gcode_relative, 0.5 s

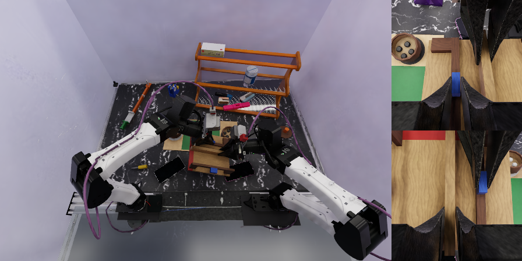R 162 -59 197, 5 97 -23, 100 -6 -1, 12. L 203 -26 218, -5 -85 -52, -100 6 0, 10. Camera -117 18 845, 51 3 -86, 0 -100 -4

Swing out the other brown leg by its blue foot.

T1 G91 G1 X-0.2 Y-0.2 Z-0.3 A0.0 B0.0 C0.0 S0.0
T2 G91 G1 X1.9 Y-2.4 Z8.2 A1.7 B15.5 C5.6 S0.0
